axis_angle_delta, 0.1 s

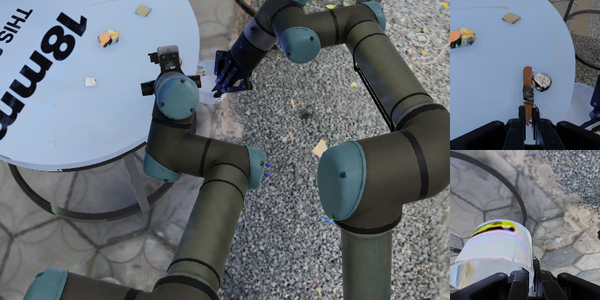R 641 68 441, -27 59 -76, -93 -37 4, 7. L 639 178 531, 58 3 -81, -1 -100 -4, 10. Camera 2 173 1655, 37 -7 -93, -19 -98 0

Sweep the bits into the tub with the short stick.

right position: 0.0 0.0 0.0; rotation: -0.24 0.76 0.61 0.1; gripper: 0.0
left position: -0.3 -1.3 -0.1; rotation: 0.22 0.86 0.46 0.1; gripper: 0.0
